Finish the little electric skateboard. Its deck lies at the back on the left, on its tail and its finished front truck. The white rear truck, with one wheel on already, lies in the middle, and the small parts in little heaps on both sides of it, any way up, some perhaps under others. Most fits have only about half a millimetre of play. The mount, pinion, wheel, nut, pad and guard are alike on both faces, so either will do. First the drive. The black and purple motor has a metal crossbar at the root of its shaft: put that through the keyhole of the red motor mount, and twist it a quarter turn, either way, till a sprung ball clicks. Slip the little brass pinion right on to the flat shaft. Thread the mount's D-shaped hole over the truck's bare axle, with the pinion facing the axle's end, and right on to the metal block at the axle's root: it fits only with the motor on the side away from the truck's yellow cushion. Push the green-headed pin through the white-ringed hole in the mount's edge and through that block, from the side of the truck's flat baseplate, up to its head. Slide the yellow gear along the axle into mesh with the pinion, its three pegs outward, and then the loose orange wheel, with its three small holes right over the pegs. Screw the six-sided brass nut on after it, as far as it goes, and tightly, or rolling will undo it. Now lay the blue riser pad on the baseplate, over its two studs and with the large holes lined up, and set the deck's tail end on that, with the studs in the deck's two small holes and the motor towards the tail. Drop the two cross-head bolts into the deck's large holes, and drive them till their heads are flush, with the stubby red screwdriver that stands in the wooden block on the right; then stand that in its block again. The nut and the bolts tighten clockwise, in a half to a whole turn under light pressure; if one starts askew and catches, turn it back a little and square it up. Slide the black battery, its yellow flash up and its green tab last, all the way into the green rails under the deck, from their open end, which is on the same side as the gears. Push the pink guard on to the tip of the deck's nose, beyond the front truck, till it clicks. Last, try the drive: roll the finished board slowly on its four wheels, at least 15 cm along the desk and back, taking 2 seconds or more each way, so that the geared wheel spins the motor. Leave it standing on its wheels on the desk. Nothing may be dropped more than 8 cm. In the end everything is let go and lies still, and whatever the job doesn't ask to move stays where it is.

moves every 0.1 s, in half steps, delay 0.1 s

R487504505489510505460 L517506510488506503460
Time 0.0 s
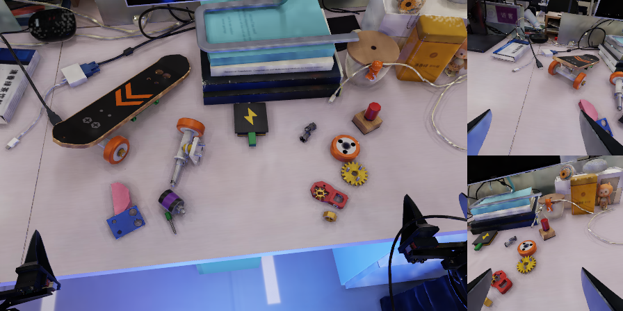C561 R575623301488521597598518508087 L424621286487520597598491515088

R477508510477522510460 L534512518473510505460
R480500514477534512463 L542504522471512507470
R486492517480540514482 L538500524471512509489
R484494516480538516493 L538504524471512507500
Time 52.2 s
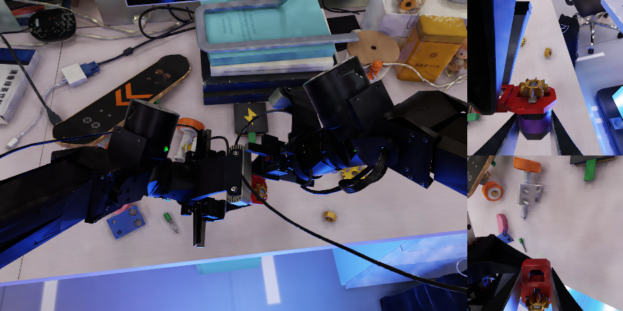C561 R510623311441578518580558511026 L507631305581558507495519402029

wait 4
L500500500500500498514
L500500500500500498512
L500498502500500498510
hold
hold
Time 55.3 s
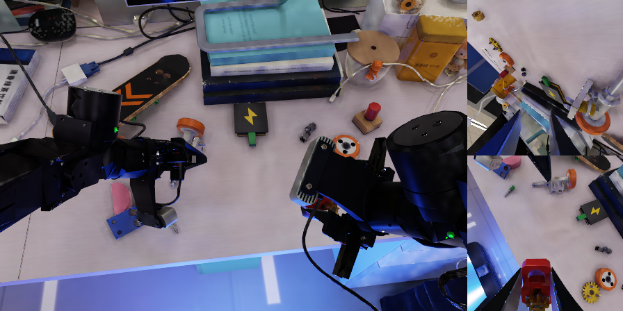C561 R529612295448575541539478589026 L487630323569563534429554545027

R506504503 L458518554524488517500
R504502502 L461518550519486514500
R502502502 L465516547515486512500
L467516543513486511500
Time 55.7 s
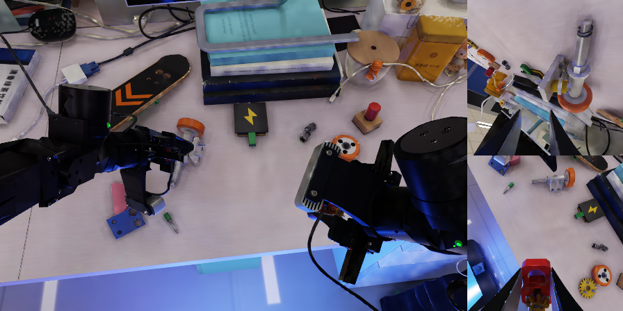C561 R529612295449575542539477589026 L480633332562563547422543546027

L472510535513488509500
L477508530511490509500
L483512524503492508500
L490516521497494510500
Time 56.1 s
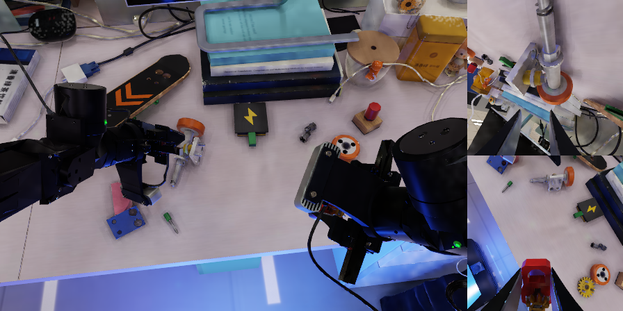C561 R530612295450576542539476589026 L476635337557563553418537544027

L494514517493496509500
L494514515493496509500
L495516514491496509500
L495516514491496509500
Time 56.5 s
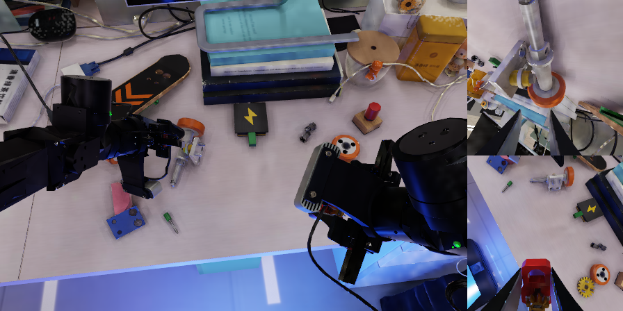C561 R530612295450575542539476589026 L476636341554567551416536541027

L493512507495496508500
L494510501497496506500
L496506502
L496506502
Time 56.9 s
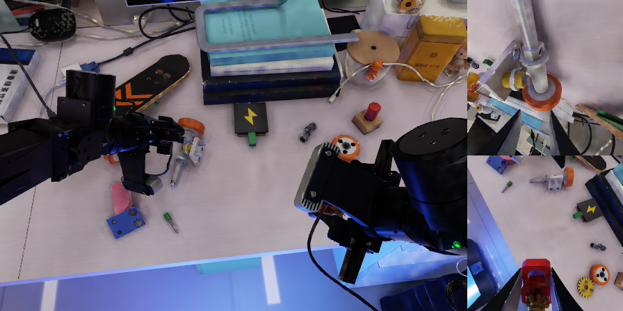C561 R530612295450575543539476589026 L476637341552569550415535540027

L496506502
L496506502
L498504502
hold
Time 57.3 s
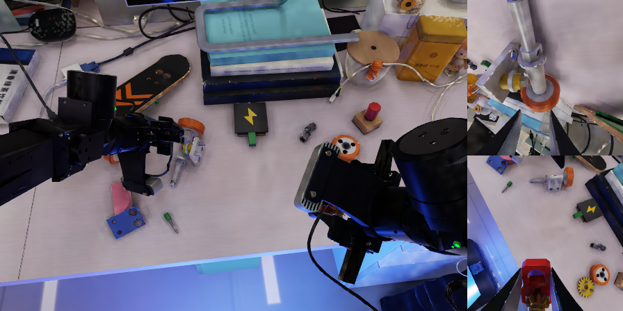C561 R530612295450575543539476589026 L476637341551570550415534539027

hold
hold
hold
L502504500487502505500
L504508500475502509500
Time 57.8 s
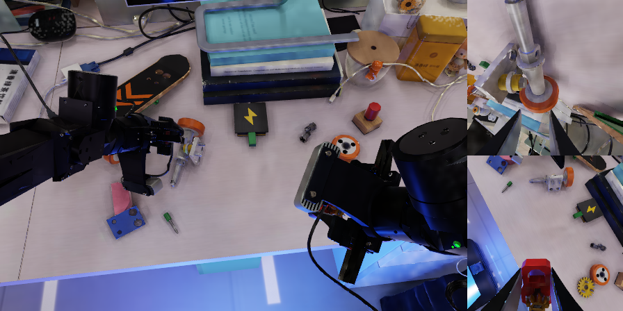C561 R530612295450575543539476589026 L476638342550571549414534538027

L504514496468502513500
L503520492464502514500
L501520490462500514500
L501518490462500514500
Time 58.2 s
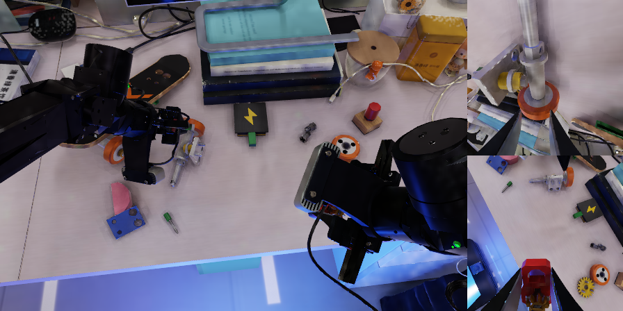C561 R530612295450575543539476589026 L477639343544583533412534532027

L503516488462502514500
L501516486462502514500
L500512484475500509500
L496508483487500505500
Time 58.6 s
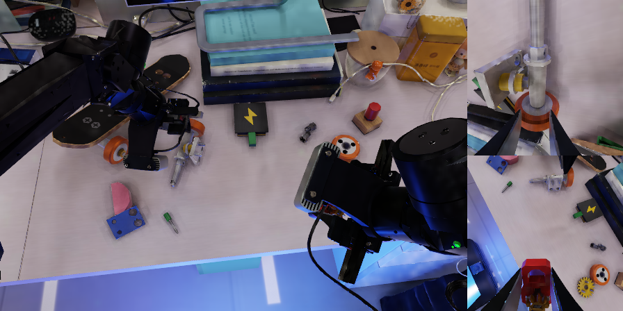C561 R530612295450575543539476589026 L478642343538591515410533527027

L497502492
hold
hold
hold
hold
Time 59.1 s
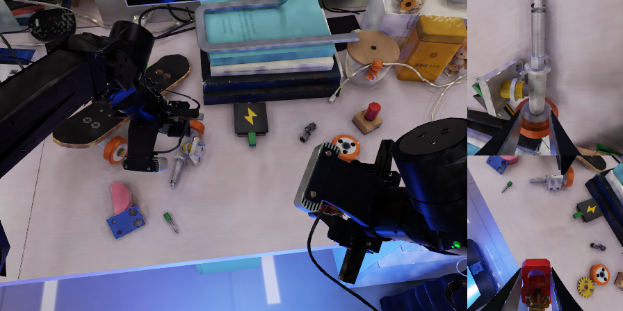C561 R530612295450575543539476589026 L478642342538592514409533526027

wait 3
L504510500
L506520501
L508524501
L506516501
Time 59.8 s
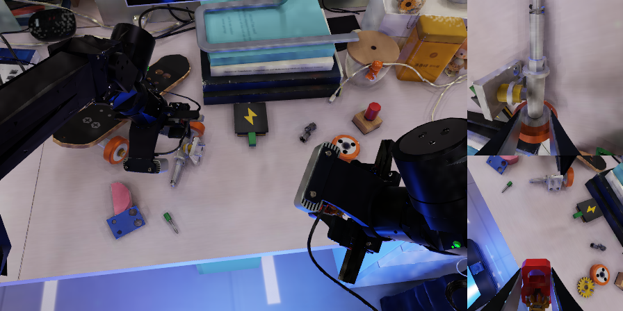C561 R530612295450575543539476589026 L478644342537592514409533526027

L508512503
L508514503
L510516501
L508516501
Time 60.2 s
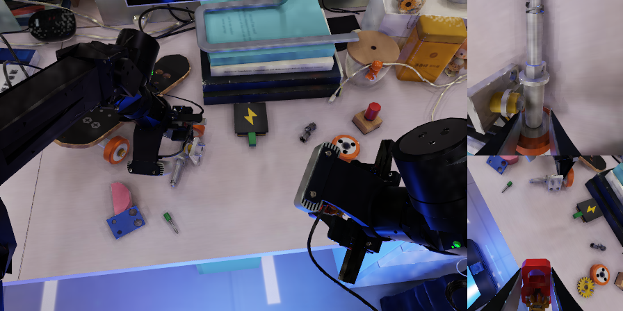C561 R530612295450575543539476589026 L479646342537592514409533526027

L506514501
L504512500
L504508500
L504504500
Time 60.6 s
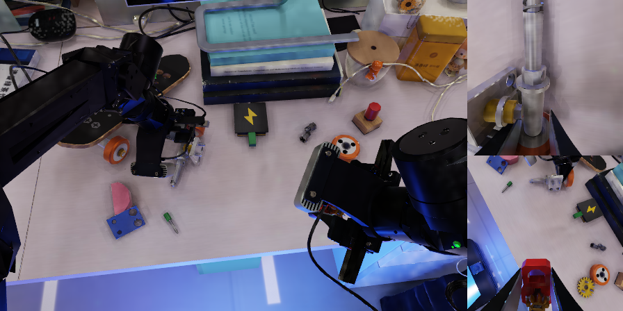C561 R530612295450575543539476589026 L479648343537592514409533526027

L502504500500498498473
L502502500500498498473
L502502500500500500483
L500502500500500500483
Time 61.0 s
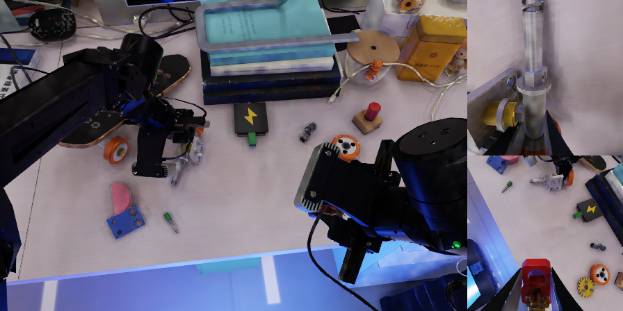C561 R530612295450575543539476589026 L480648343538591514409534525018

L500502500500500500483
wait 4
R487494491505502492490 L507472493498500496490
R472488479512506483490 L511444487499498492490
R480488482509506487490 L512444485497500492490
R484488484512510483490 L533450473498498478490
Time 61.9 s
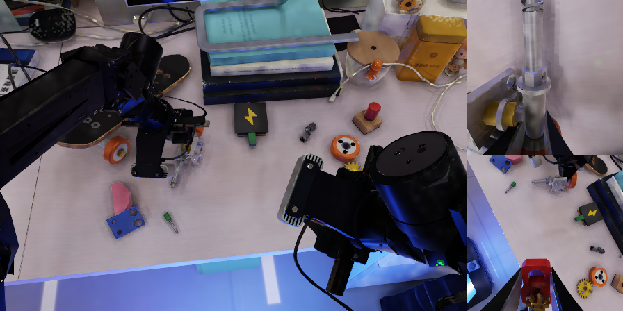C561 R525611292454576546536469588026 L480644341539591513409535524018

R478488480514512477490 L549468455494498465490
R471502491514510481490 L562472444492498457490
R479522510512512485490 L566466449495496453490
R490516515507510493490 L564464450495496453490
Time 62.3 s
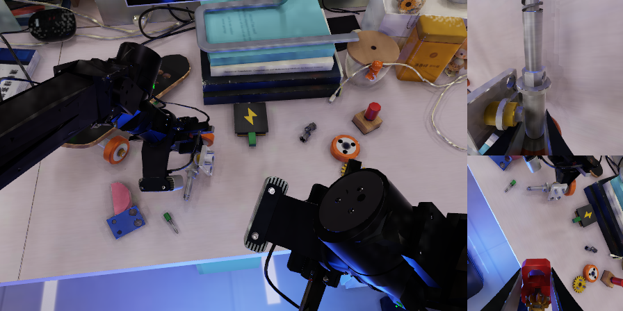C561 R520612289466577554535457583026 L488642331555583510417553519018

R497502510504506498490 L566462451495496453490
R503496506 L545468471472468463490
R504498504 L525470493447444472490
R502498504 L510474505430428479490
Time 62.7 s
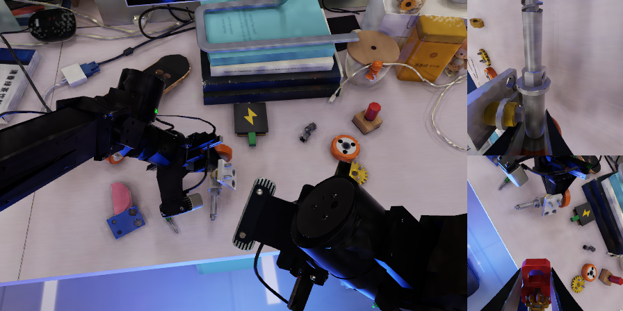C561 R519612290467577555536456583026 L495641324568572509428569493018

R502498504 L508476503424424480490
R502498502 L510476501422424480490
L510476501422424480490
L529474477445452468490
